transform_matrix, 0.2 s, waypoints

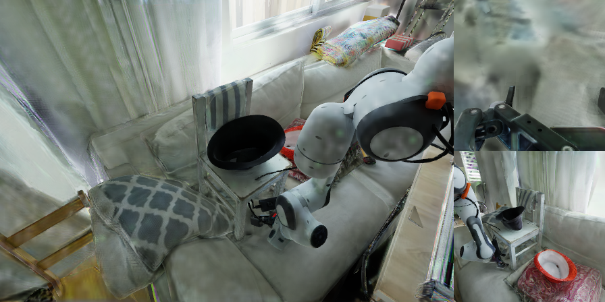R 542 144 12, 71 -19 -67, -46 -85 -25, 89. Camera 269 573 884, 52 -51 -69, -74 -67 -7
matrix: 0.527 -0.460 0.715 0.542 -0.487 -0.853 -0.189 0.144 0.697 -0.248 -0.673 0.012; gripper: 0.089

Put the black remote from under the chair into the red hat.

matrix: 0.556 -0.461 0.692 0.546 -0.494 -0.852 -0.171 0.146 0.668 -0.247 -0.702 -0.004
